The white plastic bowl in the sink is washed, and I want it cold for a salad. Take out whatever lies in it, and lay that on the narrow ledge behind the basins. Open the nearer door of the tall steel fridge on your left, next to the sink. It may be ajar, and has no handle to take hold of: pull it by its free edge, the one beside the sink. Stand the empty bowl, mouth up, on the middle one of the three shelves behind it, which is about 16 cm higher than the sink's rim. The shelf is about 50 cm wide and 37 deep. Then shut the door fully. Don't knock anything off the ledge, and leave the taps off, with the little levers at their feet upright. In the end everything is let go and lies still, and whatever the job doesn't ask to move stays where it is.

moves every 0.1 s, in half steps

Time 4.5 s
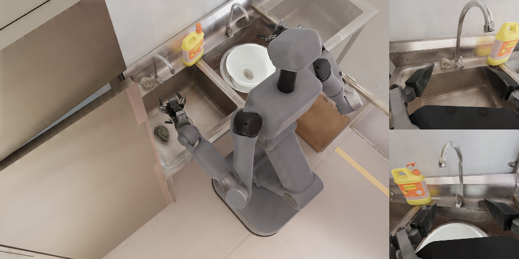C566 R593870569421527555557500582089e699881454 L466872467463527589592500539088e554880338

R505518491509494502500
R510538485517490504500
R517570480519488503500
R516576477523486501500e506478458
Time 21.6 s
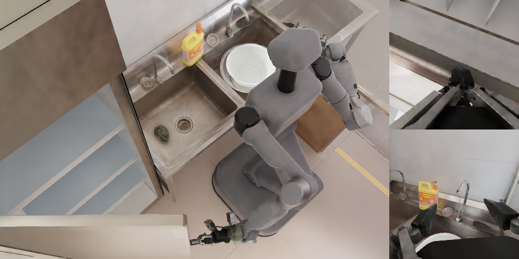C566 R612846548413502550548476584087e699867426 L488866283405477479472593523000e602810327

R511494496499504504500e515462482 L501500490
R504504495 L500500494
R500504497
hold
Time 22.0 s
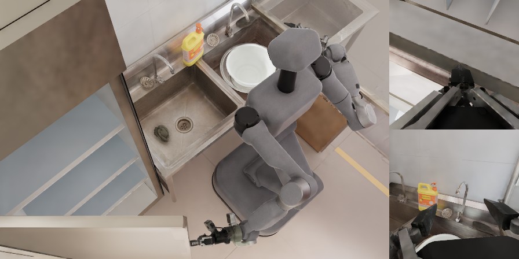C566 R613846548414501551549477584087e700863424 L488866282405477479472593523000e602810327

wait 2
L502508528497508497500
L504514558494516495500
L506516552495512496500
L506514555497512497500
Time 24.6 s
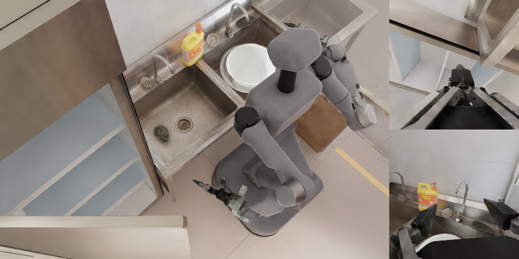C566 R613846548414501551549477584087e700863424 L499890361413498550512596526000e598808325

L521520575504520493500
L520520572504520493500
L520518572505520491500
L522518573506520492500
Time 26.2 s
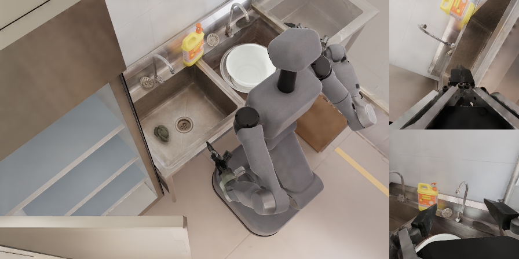C566 R613846548414501551549477584087e700863424 L518903416458509590542590511004e575816316

L532500574498522496505
L532498571498522496500
L533496572498524496505e447512492
L533496572498524496505e441514492
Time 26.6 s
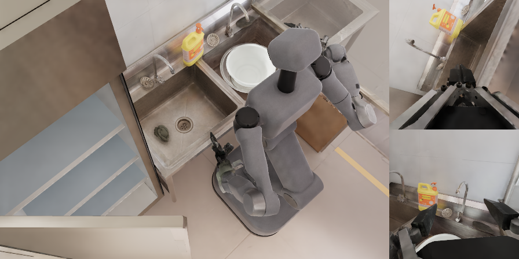C566 R613846548414501551549477584087e700863424 L523905428471512595546589502004e568818314

L535496574497524497507
L535496571497524497506
L535492571497524497508
L535490571494524498505
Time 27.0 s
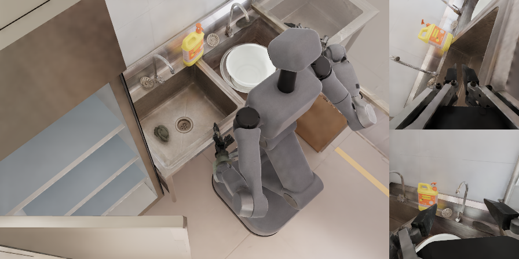C566 R613846548414501551549477584087e700863424 L531906443490518598547588489013e556822314

L535490571494524498507
L535488571494524498505
L536488569493524499507
L539488572493524499505
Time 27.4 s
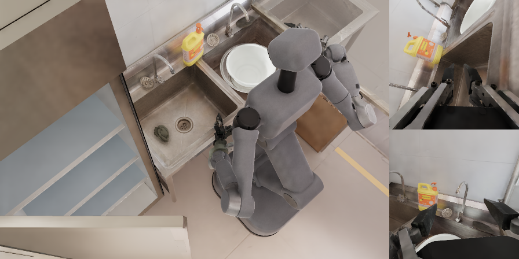C566 R613846548414501551549477584087e700863424 L537906456506525597546585475020e544828315

L539488572493524499507
L539486569493526499505
L540486568490526499507
L540488568489524501505
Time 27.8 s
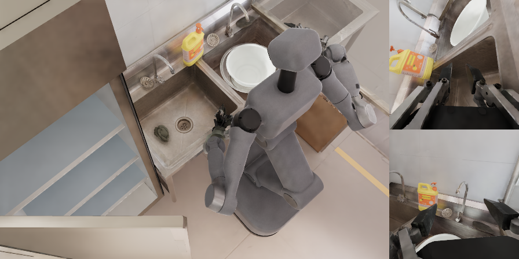C566 R613846548414501551549477584087e700863424 L543906468520532592542582462026e530835319

L541486569489524501507
L541488569489526501505
L539488569490526502507
L539490569489526501505
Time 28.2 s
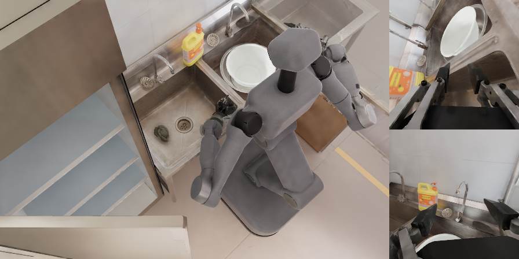C566 R613846548414501551549477584087e700863424 L552906482538543582533576444034e514852333

L539492569486524501508
L535492571487524503506
L536494569487524503506
L534500568485522503500
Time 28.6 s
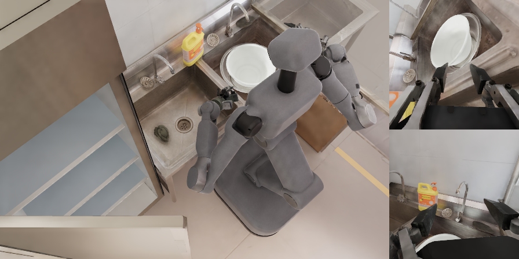C566 R613846548414501551549477584087e700863424 L559907494550553568522569431042e510876353

L536506566483522504500
L536510566482522506500
L535516564479522506500
L537520562479520506500
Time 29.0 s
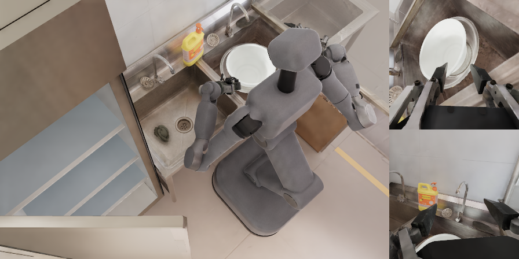C566 R613846548414501551549477584087e700863424 L567910506557564551508558419043e506889383

L535528558479518506500
L534536552478516508500
L531544547478514510500e471478619
L529546540483512511500e466466602
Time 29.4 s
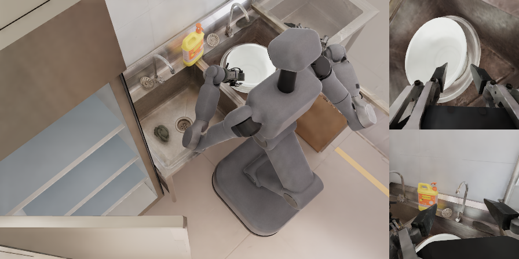C566 R613846548414501551549477584087e700863424 L574917517558573535497545411043e504889407

L513534524488508511500
L513530516491506508500
L511532515491504508500e484476544
L514532512492504506500e478470544
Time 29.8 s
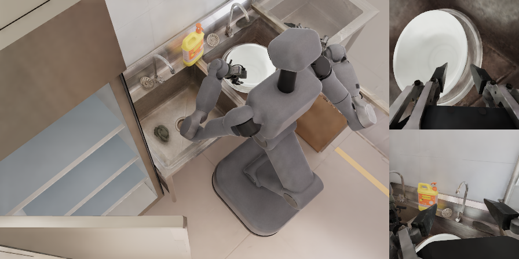C566 R613846548414501551549477584087e700863424 L577923520556578527491538408043e501885418

L507526511494504508500
L506516505496502505500
L506512505497502503500
L506516502496502505500e481474523
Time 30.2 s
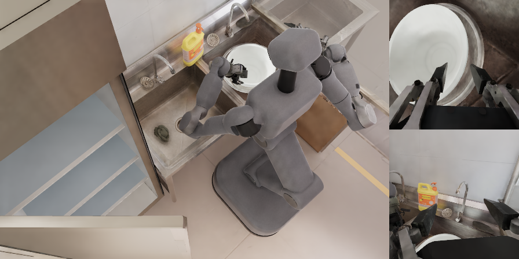C566 R613846548414501551549477584087e700863424 L578926522554581524489535407043e500883423

L507516504496502505500e475468526
L502516504498502506500
L503516503496502505500
L506512502
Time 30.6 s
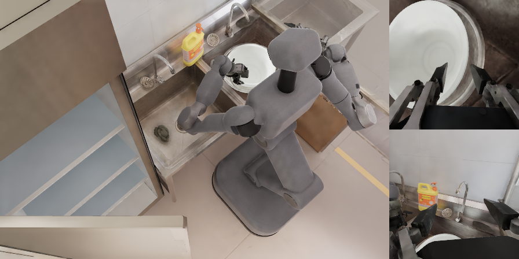C566 R613846548414501551549477584087e700863424 L579929523552583522488533406043e497879427

L503508503e491484511
L503504500e489486507
L497502497
hold
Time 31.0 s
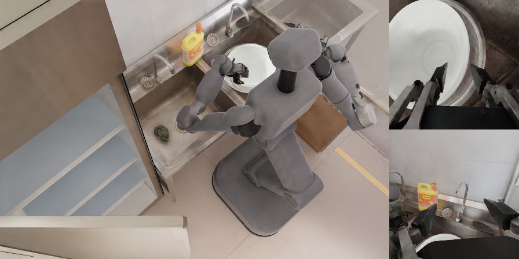C566 R613846548414501551549477584087e700863424 L579929523552583522488532406043e496877428

hold
hold
hold
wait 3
L504510498
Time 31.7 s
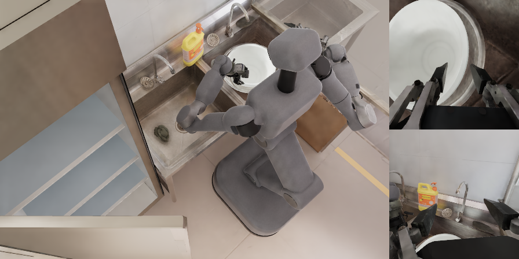C566 R613846548414501551549477584087e700863424 L579929523552583522487532406043e496877428

L508518496
L515528494
L521534497
L526542501e509506508
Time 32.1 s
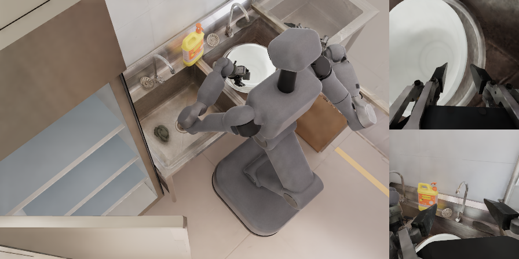C566 R613846548414501551549477584087e700863424 L582935523551583522487533406043e498879428

L529546503e511506512
L526546506
L526544509
L523540507
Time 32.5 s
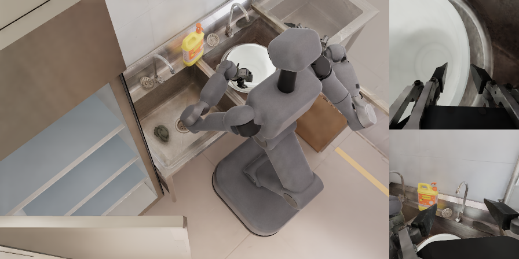C566 R613846548414501551549477584087e700863424 L587943524551583522487533406043e501881430

L519534505
L512520505500500500460
L506508500500500500460
L503502500498500499468
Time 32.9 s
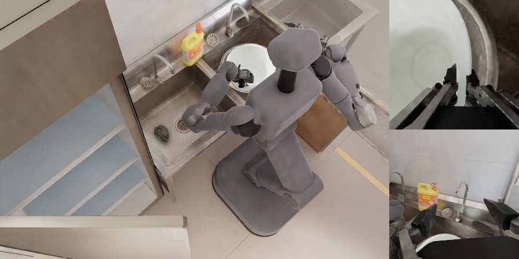C566 R613846548414501551549477584087e700863424 L588946525551583522487533406009e503882431

L503500500498500499488
L503500500500500500494
L500500500500500500494
L500500500500500500494
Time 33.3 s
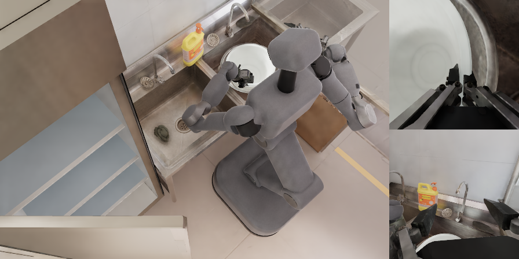C566 R613846548414501551549477584087e700863424 L589946525551583521487532406006e503882431

L501470498
L501440496
L498408496
L497394495
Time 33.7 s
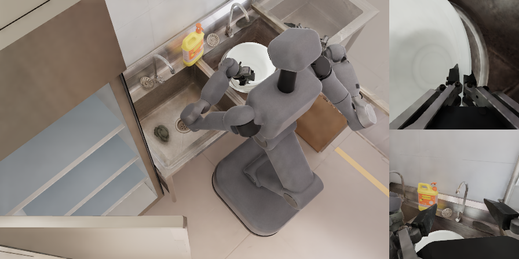C566 R613846548414501551549477584087e700863424 L588938523551584520487530406006e501880432

L497390487
L497388482
L495392472e458450504
L491394467e453444500
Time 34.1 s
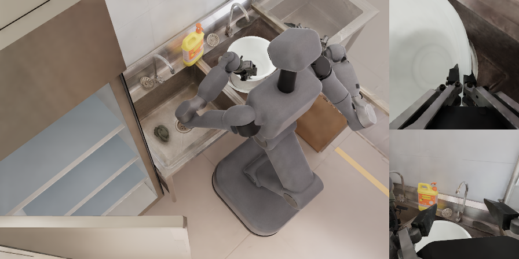C566 R613846548414501551549477584087e700863424 L588917518552583520488530406006e494873433

L488406461
L492412457
L492422457
L491430458e460446485
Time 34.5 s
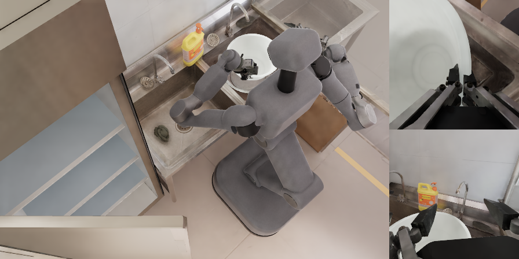C566 R613846548414501551549477584087e700863424 L585899507552583520487531406006e487865430

L492442460e459442484
L488452464
L493464468
L493468474e474460484
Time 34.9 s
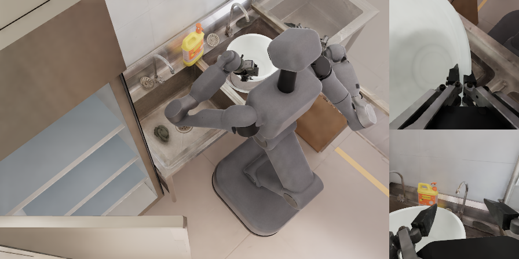C566 R613846548414501551549477584087e700863424 L584892501551583521487531406006e482858427

L497480487e479466490
L496494499
hold
hold
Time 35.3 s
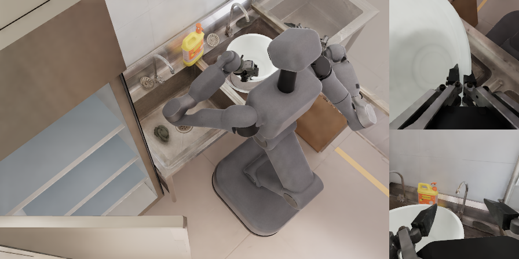C566 R613846548414501551549477584087e700863424 L583889499551583521487532406006e479853425

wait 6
L477498481503496497494
L453498463507490495495
L461498465504490495495
L466492463503494497495e482478422
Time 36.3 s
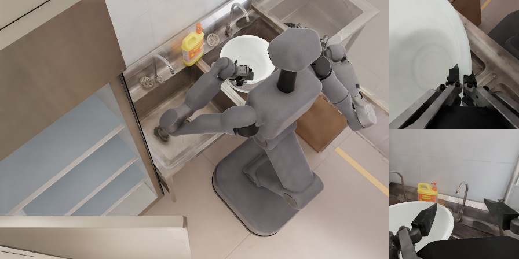C566 R613846548414501551549477584087e700863424 L576889493552581526493535407006e476853411

L454488461504494495495e480468405
L441490461504492498495
L445486459501494498495
L445482459501496498495
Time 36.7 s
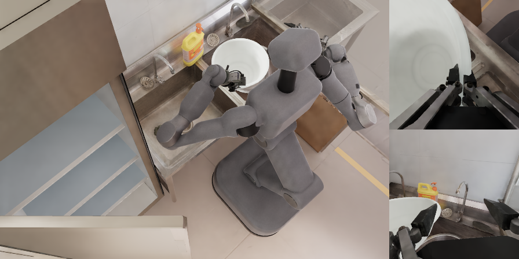C566 R613846548414501551549477584087e700863424 L565886485552580530497537407006e474847391

L446482462501496498495
L447482461498494499495
L447480458498494499494
L448478459498494499495
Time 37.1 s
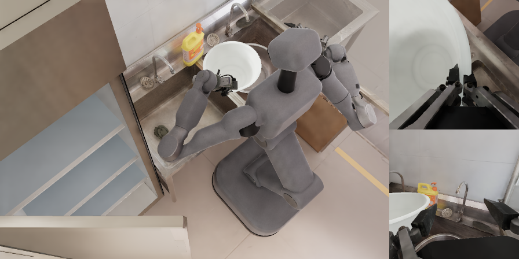C566 R613846548414501551549477584087e700863424 L555883478552579531500537407006e476840375

L449480458497494497495
L449480455497494497495
L449480455496492499494
L452480452496490499494
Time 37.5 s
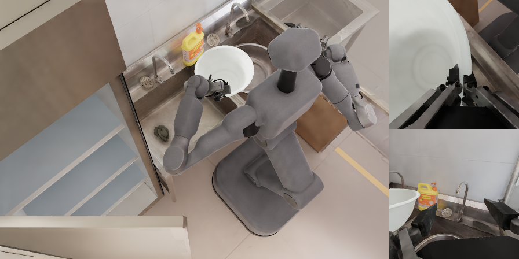C566 R613846548414501551549477584087e700863424 L544878467552579532505534406006e482830357

L454480449494490498495
L457482448494490498495
L461482447494488498495
L464482441491486498495
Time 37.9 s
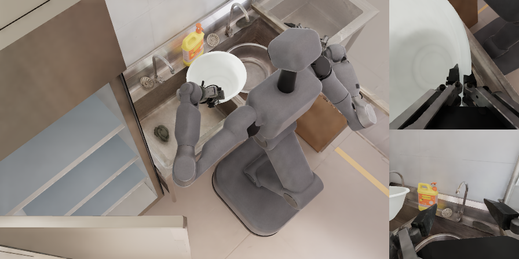C566 R613846548414501551549477584087e700863424 L536874456552579532513530405006e493818342

L469484440491488498495
L473484438494486498494
L477486434493482496494
L479488435490482497495e595418452
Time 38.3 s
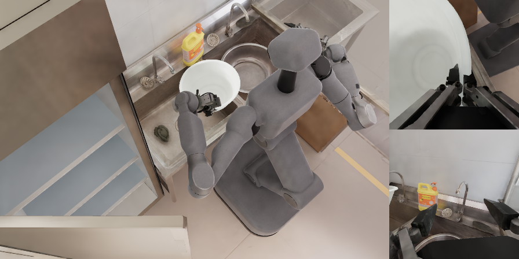C566 R613846548414501551549477584087e700863424 L531871443550580534524525406006e510805329

L484490435491482495495e602412463
L487494429490480497495
L491496430490478497495
L497494432491478495495
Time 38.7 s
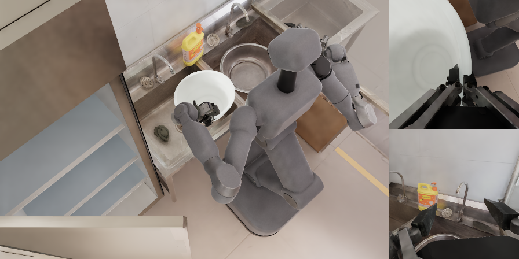C566 R613846548414501551549477584087e700863424 L529869429547581535537518409006e532790323

L498494431492476494495e619428498
L498496431491476495495e616424511
L501500428488474495495
L504500427491474495495
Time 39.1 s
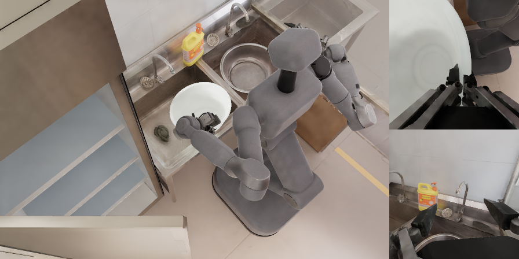C566 R613846548414501551549477584087e700863424 L528868415543582538552511416006e555779324

L503500432494474495495e598452530
L503500434494474495495e590448539
L504500430491472495495
L504500430491470495495
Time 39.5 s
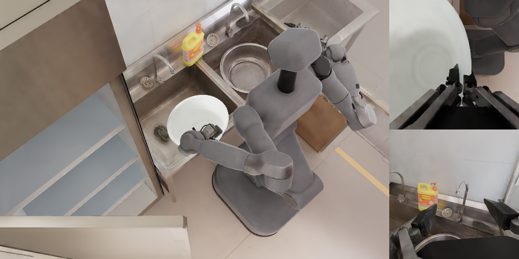C566 R613846548414501551549477584087e700863424 L529869401538583541567506426006e574772331

L501500430493470496495
L500502429493470496495e562478539
L500502429494470498495e553476539
L499502426493470496495
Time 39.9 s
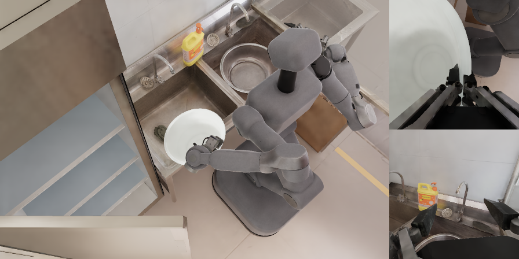C566 R613846548414501551549477584087e700863424 L529869387531585544581501441006e587769337

L499502426493468496495
L496502426493468499495
L494502427493468499495
L488500427494468500495e515478528
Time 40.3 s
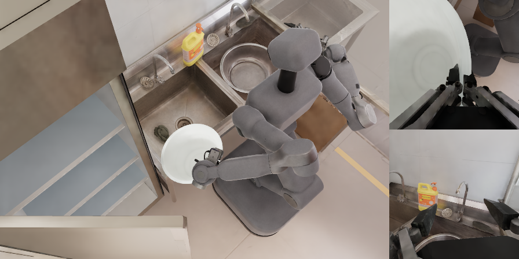C566 R613846548414501551549477584087e700863424 L528870373522586545591498459006e594768342

L485500427494468500495e507472529
L481498426494468500495
L477496428493468502495
L466494432495468503495
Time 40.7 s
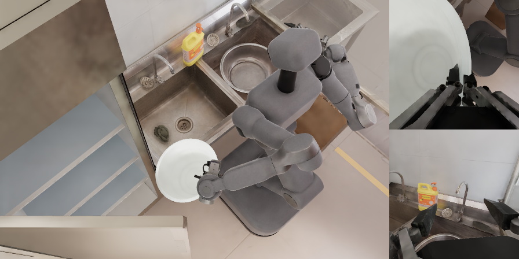C566 R613846548414501551549477584087e700863424 L524869359511588545598498480006e595765345

L459492434496470505495e484482507
L458492438496472505495e478478508
L454490443495476506495
L445486451496478507495
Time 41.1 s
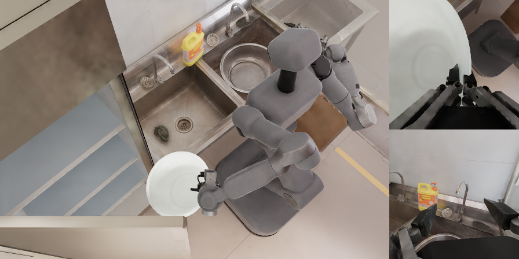C566 R613846548414501551549477584087e700863424 L514868348499590544600503498006e592763345

L444486455499480507495
L440484463499482507495
L432482469498484509495e470490493
L434480473498488509495e468490494
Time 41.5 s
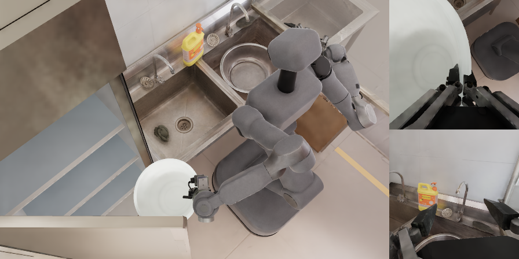C566 R613846548414501551549477584087e700863424 L501865342488589544599509509006e587763343

L434480476498492509495
L429480482499492510495
L429478485499492510495
L431478489499494510495
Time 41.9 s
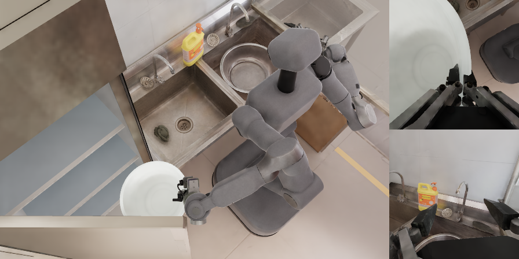C566 R613846548414501551549477584087e700863424 L488861339480588543598515514006e581763340

L428476492499498510495
L430478496501498508495
L429478498501498508495
L428476499499500510495
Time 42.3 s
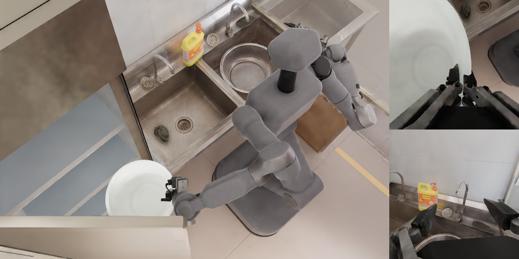C566 R613846548414501551549477584087e700863424 L474858340474586544597521515006e574764337

L428476502499500510495
L428476505501502508495
L428478508501504508495
L431478507501502508495
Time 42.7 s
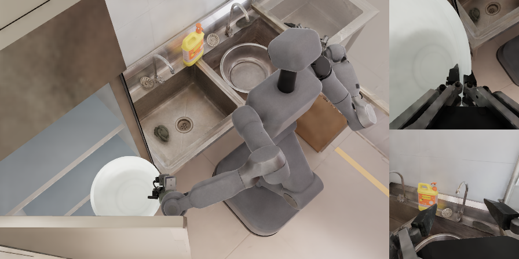C566 R613846548414501551549477584087e700863424 L462854341471585545596526513006e567765334

L430476509501502508495
L427476512501504508495
L429476513501506508495
L430478515501506508495
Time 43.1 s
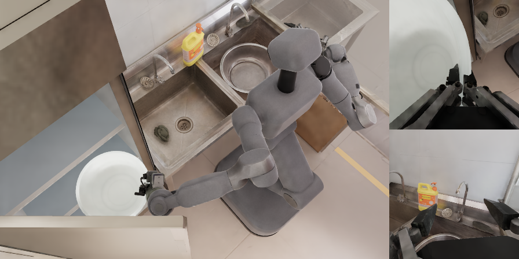C566 R613846548414501551549477584087e700863424 L447850345468582547594532510006e556767332

L431478517501506508495
L432478521501506508495
L431476523501508508495
L431478526501510508495
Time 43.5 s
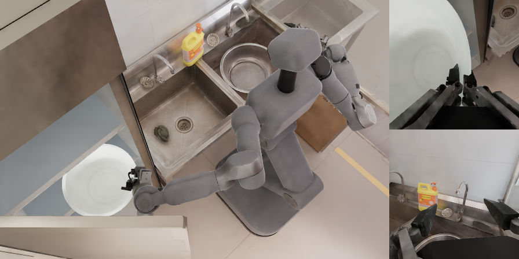C566 R613846548414501551549477584087e700863424 L434847350466580549593536505006e546769331

L434480526499510507495
L436480530499510504495
L435482534499512504495e439522501
L438484537499512504495e443522502
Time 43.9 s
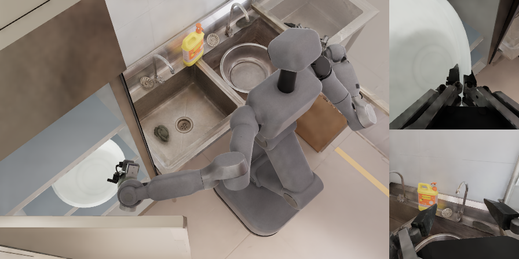C566 R613846548414501551549477584087e700863424 L421845357469579552592539496006e534773331

L444488542497512503495
L449492548496514502495
L456494549496514499495
L465506551494514495495
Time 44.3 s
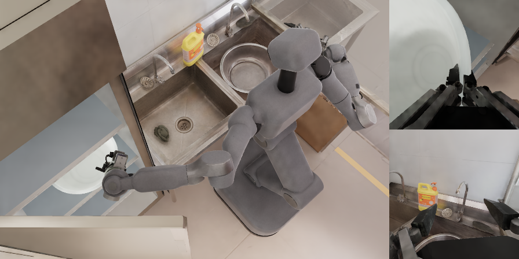C566 R613846548414501551549477584087e700863424 L413844367475581553591538486006e523776334

L471518556492514494495
L483516538495510496495
L490514518498504496495
L489518507e483496514
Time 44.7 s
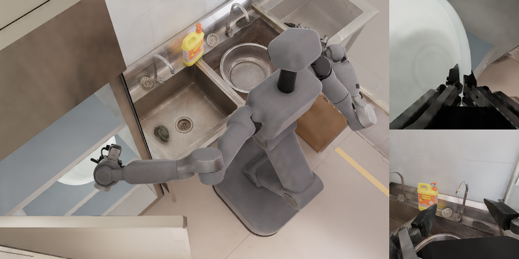C566 R613846548414501551549477584087e700863424 L410848374480583552591535479006e515777337

L491522508e484496513
L495520503
L497512500498500499540
L500506500500500497540
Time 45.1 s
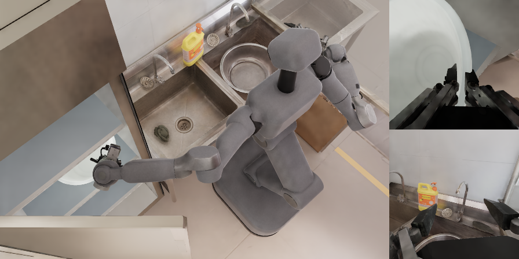C566 R613846548414501551549477584087e700863424 L409851375481584551592534479011e513777338

L500500500498500499533
L498500499500500500514
hold
hold
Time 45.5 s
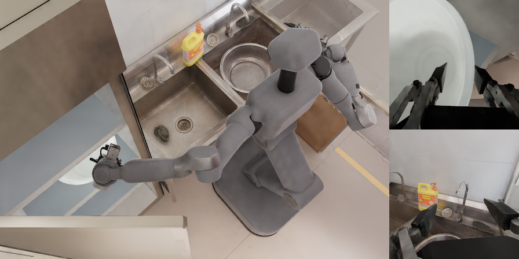C566 R613846548414501551549477584087e700863424 L408851375481584551592534479044e513777339

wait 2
L506476484
L513450469
L508436462
L507440467
